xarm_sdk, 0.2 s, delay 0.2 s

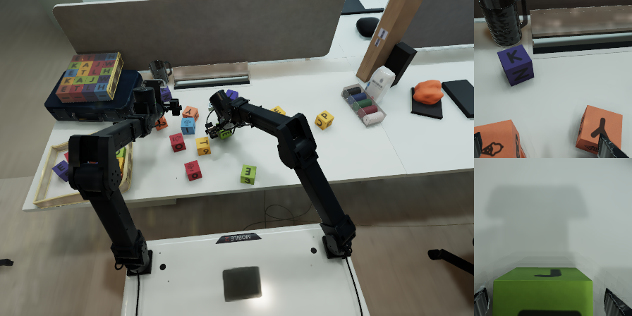R 490 21 29, 45 18 -88, 38 -93 0, 79. L 540 239 145, 87 -10 -49, -11 -99 0, 76. Camera -193 4 843, 55 -3 -83, -8 -100 -2
right.set_servo_cartesian([490.1, 21.3, 29.4, 179.7, -28.8, 22.3])
right.set_gripper_position(762)
left.set_servo_cartesian([539.6, 239.1, 145.3, -179.9, -60.6, -6.4])
left.set_gripper_position(741)

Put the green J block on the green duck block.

right.set_servo_cartesian([491.6, 20.8, 27.3, 179.7, -28.8, 22.4])
right.set_gripper_position(8)
left.set_servo_cartesian([543.2, 207.9, 127.5, -179.9, -47.0, -16.0])
left.set_gripper_position(750)
